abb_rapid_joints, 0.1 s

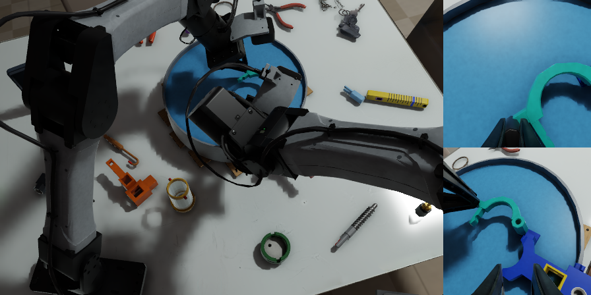R joints 62 106 72 -24 47 68, 310 21 135, 81 -3 -59, -22 -94 -25, 23. L joints -21 124 103 -52 22 51, 433 71 104, 13 -45 -88, -97 -26 -1, 11. Camera -88 -1 737, 46 12 -88, 13 -99 -7
T_ROB_R: MoveAbsJ [62.0,106.2,71.9,-24.2,46.7,68.3], vmax, fine, tool0;
T_ROB_R: g_MoveTo 22.9;
T_ROB_L: MoveAbsJ [-20.5,123.7,103.1,-51.9,22.2,51.5], vmax, fine, tool0;
T_ROB_L: g_MoveTo 10.9;

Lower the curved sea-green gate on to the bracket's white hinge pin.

T_ROB_R: g_MoveTo 22.7;
T_ROB_L: MoveAbsJ [-20.7,124.8,102.2,-50.9,22.0,51.4], vmax, fine, tool0;
T_ROB_L: g_MoveTo 0.0;
